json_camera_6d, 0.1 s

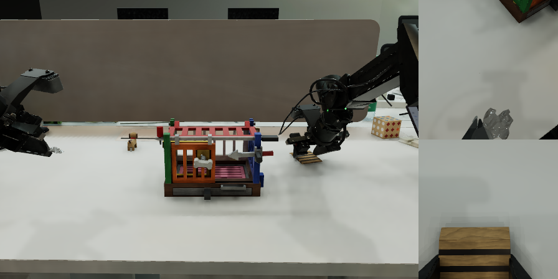R 250 39 915, -19 55 82, 95 -10 28, 55. L -263 20 562, 37 55 75, 82 19 -54, 0. Camera 343, 0 -95 -32
{"right": {"position": [0.250, 0.039, 0.915], "rotation": [-0.233, -0.832, 0.503, 0.954, -0.095, 0.284], "gripper": 0.055}, "left": {"position": [-0.263, 0.020, 0.562], "rotation": [0.435, -0.815, 0.382, 0.821, 0.186, -0.540], "gripper": 0.000}}

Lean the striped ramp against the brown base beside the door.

{"right": {"position": [0.254, 0.023, 0.897], "rotation": [-0.233, -0.829, 0.508, 0.955, -0.095, 0.282], "gripper": 0.015}, "left": {"position": [-0.263, 0.020, 0.562], "rotation": [0.436, -0.815, 0.382, 0.821, 0.186, -0.540], "gripper": 0.000}}
